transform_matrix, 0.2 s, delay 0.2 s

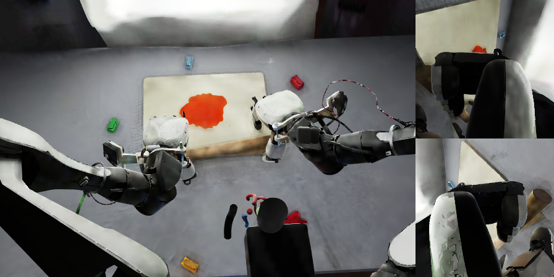R 385 -71 24, -8 61 -79, -99 -13 0, 62, tips 41 116 71, 43 29 79, 27 74 5, 42 71 -8, 54 69 -23. L 352 113 26, 3 -21 -98, 99 13 0, 59, tips 1 -110 82, -1 -25 83, 20 -69 19, 39 -66 14, 58 -65 9. Camera -102 93 1013, 45 -3 -89, -7 -100 0
right matrix: 0.102 -0.991 -0.083 0.385 -0.782 -0.131 0.609 -0.071 -0.615 0.003 -0.788 0.024; gripper: 0.062; thumb: 0.041 0.116 0.071; index: 0.043 0.029 0.079; middle: 0.027 0.074 0.005; ring: 0.042 0.071 -0.008; little: 0.054 0.069 -0.023
left matrix: -0.128 0.991 0.026 0.352 0.969 0.131 -0.208 0.113 -0.209 -0.002 -0.978 0.026; gripper: 0.059; thumb: 0.001 -0.110 0.082; index: -0.001 -0.025 0.083; middle: 0.020 -0.069 0.019; ring: 0.039 -0.066 0.014; little: 0.058 -0.065 0.009

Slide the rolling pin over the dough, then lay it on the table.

right matrix: 0.106 -0.990 -0.089 0.384 -0.780 -0.138 0.611 -0.071 -0.617 0.004 -0.787 0.023; gripper: 0.013; thumb: 0.044 0.095 0.068; index: 0.044 0.045 0.074
left matrix: -0.135 0.990 0.038 0.353 0.969 0.140 -0.203 0.113 -0.206 0.010 -0.979 0.027; gripper: 0.011; thumb: 0.004 -0.092 0.079; index: 0.002 -0.040 0.080
